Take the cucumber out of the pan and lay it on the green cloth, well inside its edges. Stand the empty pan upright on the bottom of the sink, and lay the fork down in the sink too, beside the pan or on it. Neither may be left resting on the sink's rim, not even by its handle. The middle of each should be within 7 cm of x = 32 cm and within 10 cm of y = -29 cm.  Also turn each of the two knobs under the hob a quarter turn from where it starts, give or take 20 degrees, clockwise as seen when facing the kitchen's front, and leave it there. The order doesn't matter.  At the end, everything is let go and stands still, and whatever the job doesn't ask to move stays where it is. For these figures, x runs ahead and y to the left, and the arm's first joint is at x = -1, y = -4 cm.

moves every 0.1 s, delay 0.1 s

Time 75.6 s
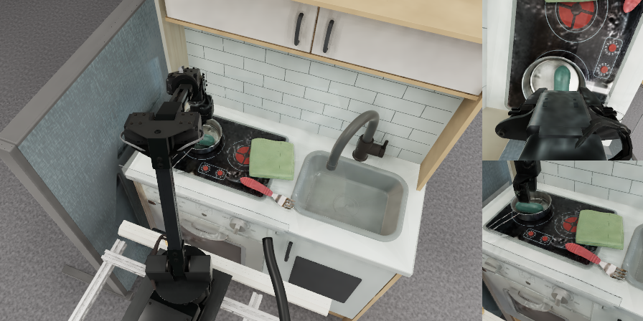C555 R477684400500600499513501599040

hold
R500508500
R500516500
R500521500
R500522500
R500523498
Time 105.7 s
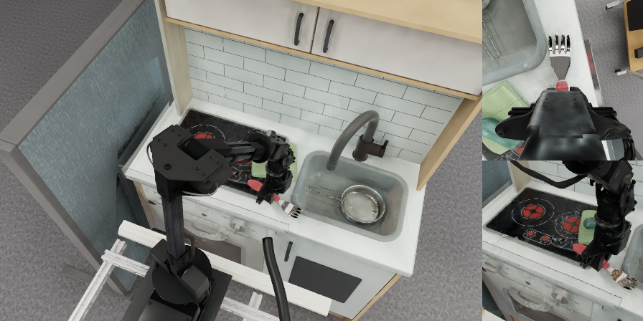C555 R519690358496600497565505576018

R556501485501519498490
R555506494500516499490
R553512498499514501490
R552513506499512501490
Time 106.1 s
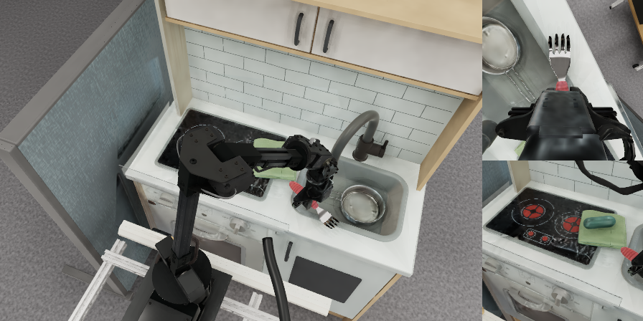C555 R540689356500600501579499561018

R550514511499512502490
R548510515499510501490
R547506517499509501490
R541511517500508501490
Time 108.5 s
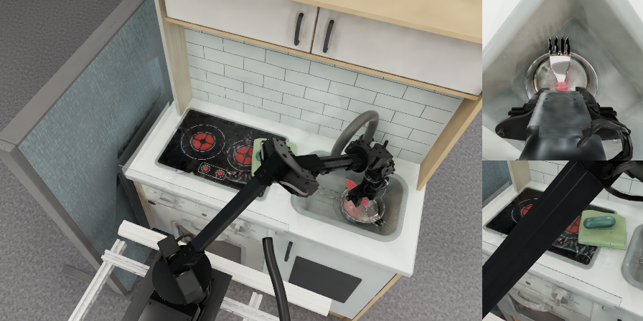C555 R571705366500600500591500542033

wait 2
R500487500
R500474500
R497459494
R494450489
R495449487502500497500
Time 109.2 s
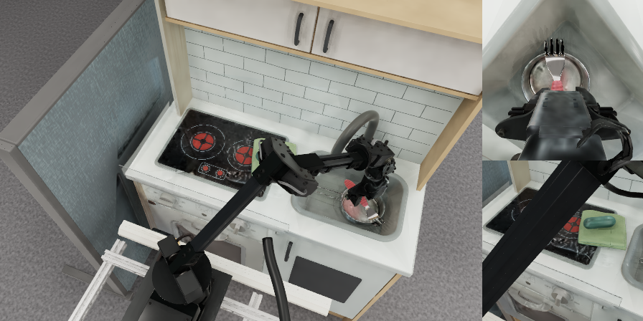C555 R570700365497600498591504541033

R492462484
R494477489
R497485495
R498490498
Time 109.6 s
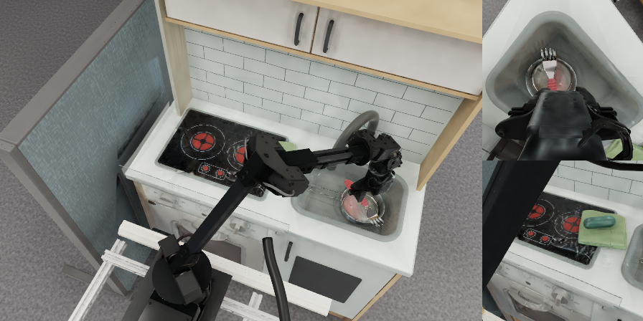C555 R568689361498600500592501539033

R498492499
R499491499
R499491499
R499494499
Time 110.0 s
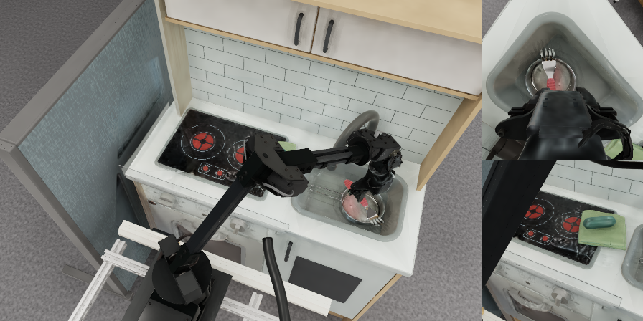C555 R568688360498600500592501540033

R499497499
hold
hold
hold
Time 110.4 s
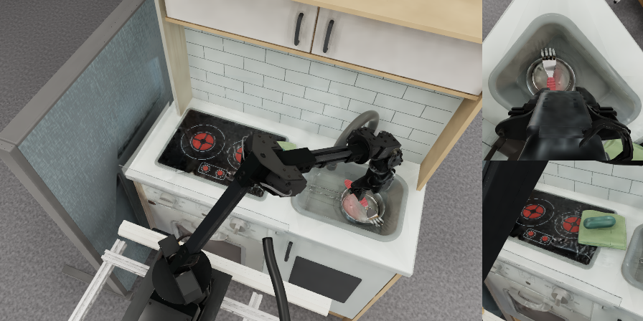C555 R568687360499600500591501540033

hold
hold
hold
hold
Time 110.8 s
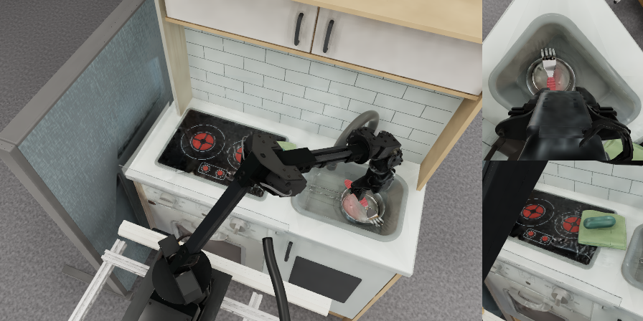C555 R568687360499600500591501541033

hold
hold
hold
hold
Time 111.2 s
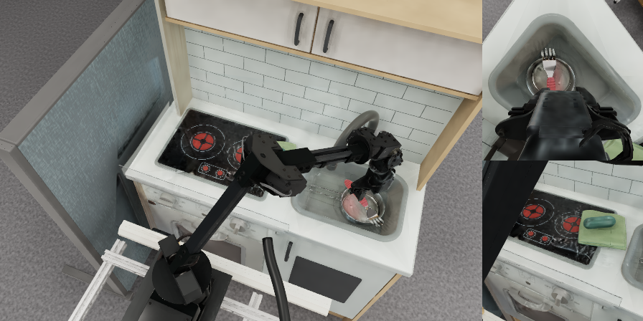C555 R568687360499600500591501540033

hold
hold
hold
hold
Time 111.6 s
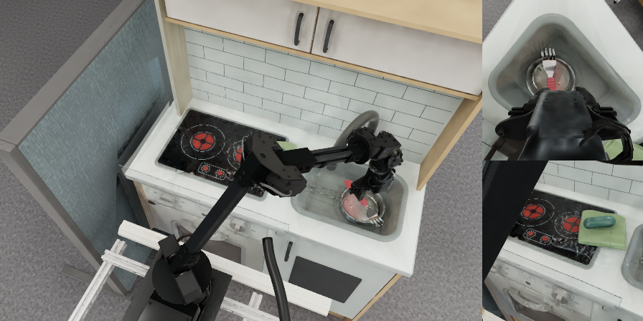C555 R568687360499600500591501540033

done
